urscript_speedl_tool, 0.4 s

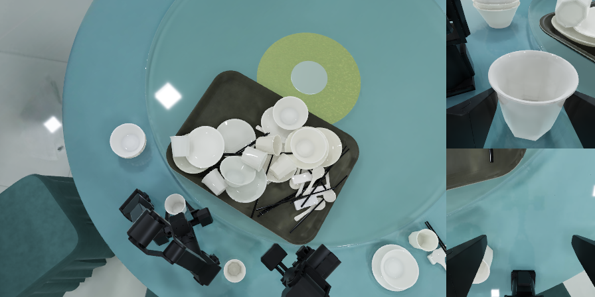R 178 1008 -98, 5 100 6, 70 0 -71, 82. L -154 1125 88, -34 47 81, 92 -1 39, 55. Camera 1147, -1 97 24, 100 1 0

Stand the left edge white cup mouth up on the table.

speedl(in_tool([0.000, 0.000, 0.000, 0.00, 0.00, 0.00]), a=5) # right
rq_move(12) # right
speedl(in_tool([-0.011, 0.002, 0.005, 0.02, 0.02, 0.02]), a=5) # left
rq_move(11) # left
